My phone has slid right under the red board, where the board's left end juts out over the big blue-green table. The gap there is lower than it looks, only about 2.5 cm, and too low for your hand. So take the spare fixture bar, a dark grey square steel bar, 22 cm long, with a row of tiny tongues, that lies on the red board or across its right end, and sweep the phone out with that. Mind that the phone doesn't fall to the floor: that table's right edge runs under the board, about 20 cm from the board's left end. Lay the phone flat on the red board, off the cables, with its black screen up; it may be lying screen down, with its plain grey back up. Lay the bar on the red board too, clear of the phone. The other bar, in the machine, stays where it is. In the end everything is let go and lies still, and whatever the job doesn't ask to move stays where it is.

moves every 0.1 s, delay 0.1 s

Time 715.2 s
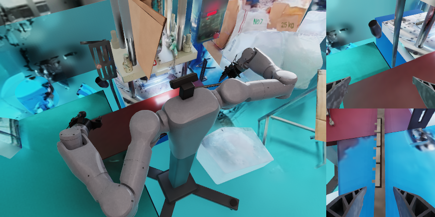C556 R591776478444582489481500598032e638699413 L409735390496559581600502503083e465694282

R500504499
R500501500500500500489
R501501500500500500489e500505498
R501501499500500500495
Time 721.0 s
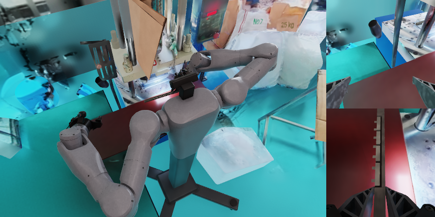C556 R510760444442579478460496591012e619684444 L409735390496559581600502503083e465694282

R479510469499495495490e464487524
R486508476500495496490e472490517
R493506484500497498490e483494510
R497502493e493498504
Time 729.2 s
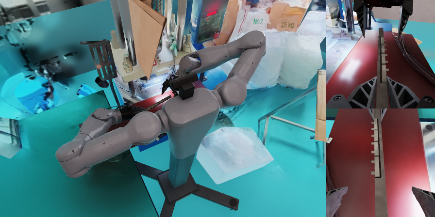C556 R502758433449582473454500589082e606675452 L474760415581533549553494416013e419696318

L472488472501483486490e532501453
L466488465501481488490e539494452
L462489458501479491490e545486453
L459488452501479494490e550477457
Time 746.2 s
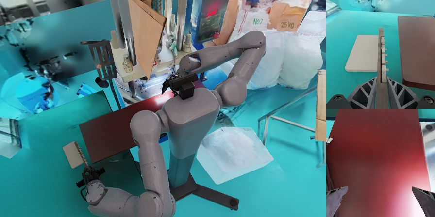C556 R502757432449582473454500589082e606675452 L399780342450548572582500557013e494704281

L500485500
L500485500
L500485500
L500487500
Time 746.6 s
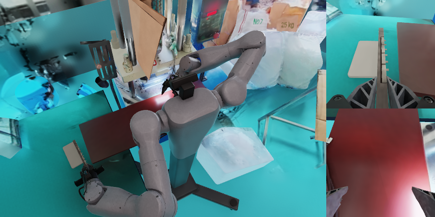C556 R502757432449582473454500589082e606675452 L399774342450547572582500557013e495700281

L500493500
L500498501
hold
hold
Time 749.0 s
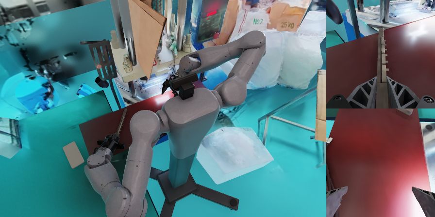C556 R502757432449582473454500589082e606675452 L436772385516546588598500483013e469699281

L499503501
L500503501
L500503501
L500503501
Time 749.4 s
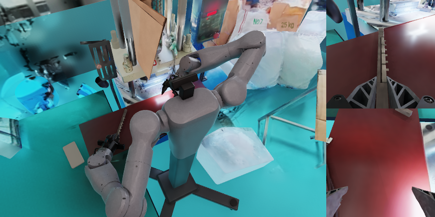C556 R502757432449582473454500589082e606675452 L436774385516546588598500483013e468699281

L499503501
L499503501
L499503501
L500503501
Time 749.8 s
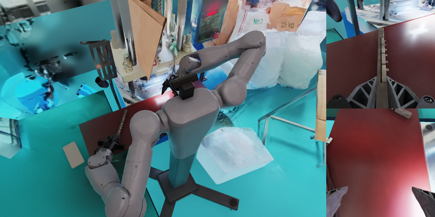C556 R502757432449582473454500589082e606675452 L436775385516546588598500483013e468700281

L499503501
L499503501
hold
hold
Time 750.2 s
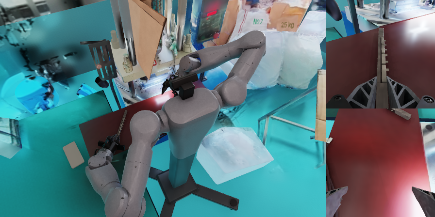C556 R502757432449582473454500589082e606675452 L436776385516546588598500483013e467701281

hold
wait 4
L500500500500500500518
L500500500500500500518
L500500500499500500513
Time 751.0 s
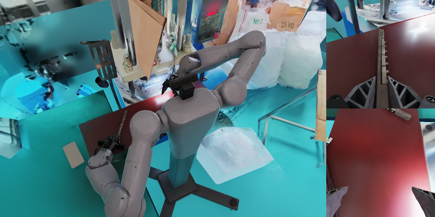C556 R502757432449582473454500589082e606675452 L435776385515545588598500483022e467701282

hold
hold
hold
hold
L501495499500500500519
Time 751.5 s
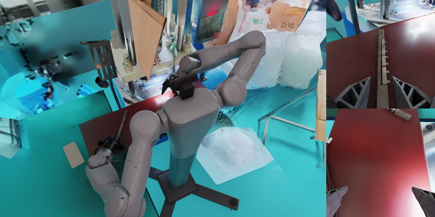C556 R502757432449582473454500589082e606675452 L435776385515546587598500483029e468700281

L500490500500500500519
L500488499500500500527
L500488499500500500519
L500488499500500500528
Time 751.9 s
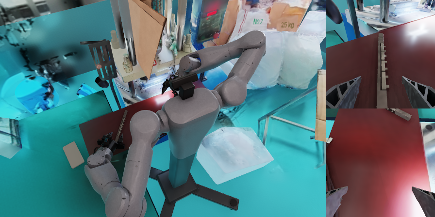C556 R502757432449582473454500589082e606675452 L435772385516546587598500482059e468699281

L500488500500500500520
L500493500500500500510
L500497499
hold
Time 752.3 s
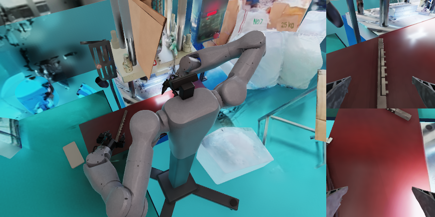C556 R502757432449582473454500589082e606675452 L435769386516546587598500482082e470697281

hold
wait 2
L487501492497496499500e500496500
L457501474490489498500e498489500
L436498459485484498500e496483500
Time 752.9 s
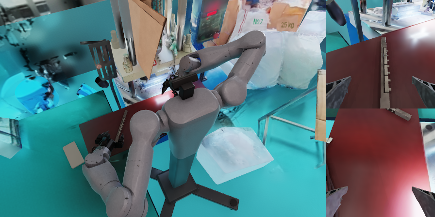C556 R502757432449582473454500589082e606675452 L431769383513549586599498487082e470696281

L446493465489487499500e496485500
L475495484495495500500e497493500
L494500496
hold
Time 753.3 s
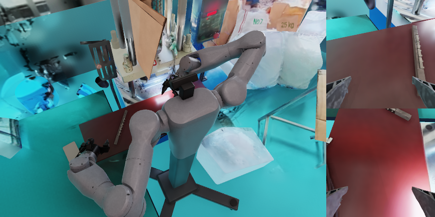C556 R502757432449582473454500589082e606675452 L415767372502559581600495501082e469691281

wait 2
L491502497498498500500e495497501
L470504491493491499500e482486504
L444506486486484498500e466474511
L429510483481480497500e452467519
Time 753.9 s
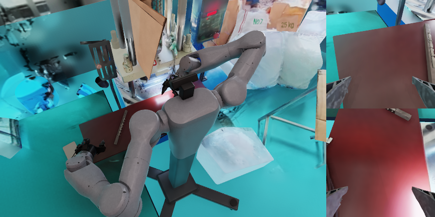C556 R502757432449582473454500589082e606675452 L402769369493567574599494516082e461686284

L426514486478479497500e444468528
L436521491476480496500e442475536
L452527497478482495500e446486539
L470530501481486493500e454496538
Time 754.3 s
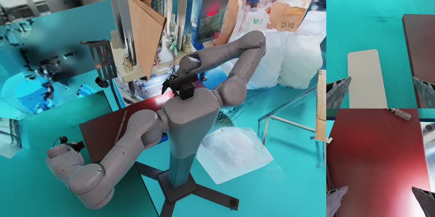C556 R502757432449582473454500589082e606675452 L377775364479585548589497545082e443677293

L485528502484490493500e465502532
L494519502490494496500e479503520
L499509501497498498500e492502508
L500502499
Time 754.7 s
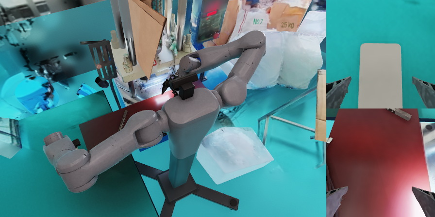C556 R502757432449582473454500589082e606675452 L371784365480594529582500557082e430677304

hold
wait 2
L499506500
L499512500
L500514500
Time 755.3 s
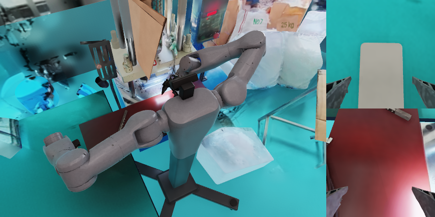C556 R502757432449582473454500589082e606675452 L371786365480594529582500557082e429677305

L500513500
L500512500
L500510500
L500508500
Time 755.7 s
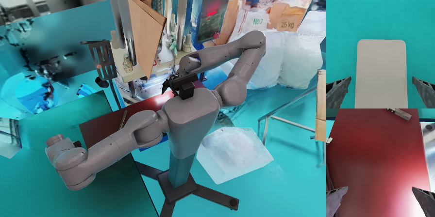C556 R502757432449582473454500589082e606675452 L371790365481594529582500557082e427679307

L500504500499500500496
hold
hold
hold
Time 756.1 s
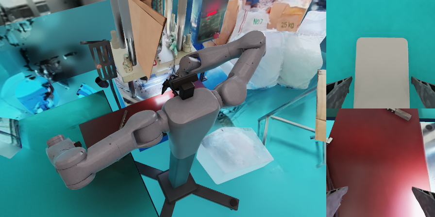C556 R502757432449582473454500589082e606675452 L371792365481594528582500557079e427680307

hold
hold
L500500500500500500477
L500500500500500500477
L500500500500500500488
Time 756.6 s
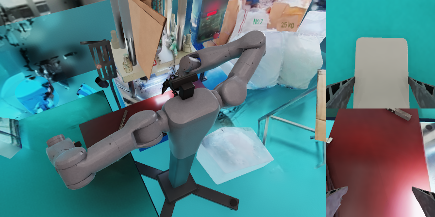C556 R502757432449582473454500589082e606675452 L371792365481594528582500557069e427680307

L500500500500500500487
L500500500500500500487
L500494500
L500488500
L498484500
L498483501
